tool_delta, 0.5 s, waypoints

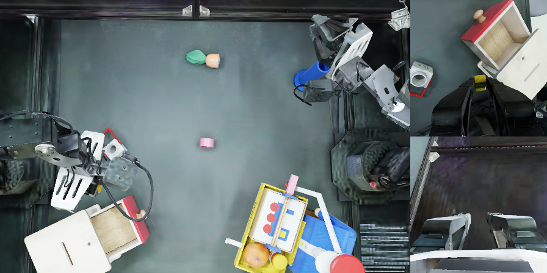R 242 573 289, -54 26 80, -15 -97 21, 22. L -208 659 -35, 9 91 -40, -22 -37 -90, 15. Camera 835, 4 99 11, 100 -4 0

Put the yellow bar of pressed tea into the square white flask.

R500500500500500500501 L464425485481543556495
